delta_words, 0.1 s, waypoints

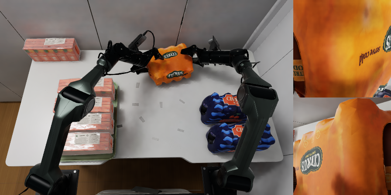R 218 758 554, -76 51 41, 59 80 11, 100. L 52 761 509, 69 69 23, 66 -73 20, 100. Camera 862, 2 92 40, 100 -2 0

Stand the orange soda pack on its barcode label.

R left 36 down 1 near 39 tipnear 10 ccw 4 tipleft 2 L right 28 up 11 near 47 tipnear 2 cw 4 tipright 3 close 1
